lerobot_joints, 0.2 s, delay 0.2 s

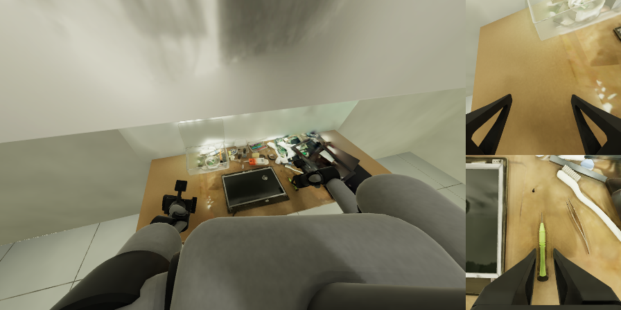R joints 16 41 6 -117 21 62 -16, 451 -317 28, 42 11 -90, 23 -97 -1, 26. L joints 55 44 18 -149 27 41 16, 344 280 79, 72 14 -68, -1 -98 -21, 89. Torso joints 678. Base. Camera 64 61 672, 69 -3 -73, -3 -100 2
{"right_j1.pos": 16.3, "right_j2.pos": 41.4, "right_j3.pos": 6.1, "right_j4.pos": -117.1, "right_j5.pos": 21.3, "right_j6.pos": 62.2, "right_j7.pos": -16.1, "right_grip.pos": 28, "left_j1.pos": 54.6, "left_j2.pos": 44.0, "left_j3.pos": 18.5, "left_j4.pos": -149.3, "left_j5.pos": 27.4, "left_j6.pos": 41.0, "left_j7.pos": 16.5, "left_grip.pos": 99, "t1.pos": 677.7, "forward.pos": 0.0, "left.pos": 0.0, "turn_left.pos": 0.0}

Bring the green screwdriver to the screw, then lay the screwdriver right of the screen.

{"right_j1.pos": 16.3, "right_j2.pos": 40.6, "right_j3.pos": 5.1, "right_j4.pos": -115.0, "right_j5.pos": 20.5, "right_j6.pos": 60.4, "right_j7.pos": -16.0, "right_grip.pos": 29, "left_j1.pos": 54.6, "left_j2.pos": 44.0, "left_j3.pos": 18.5, "left_j4.pos": -149.3, "left_j5.pos": 27.4, "left_j6.pos": 41.0, "left_j7.pos": 16.5, "left_grip.pos": 99, "t1.pos": 677.7, "forward.pos": -0.2, "left.pos": 0.0, "turn_left.pos": 0.0}
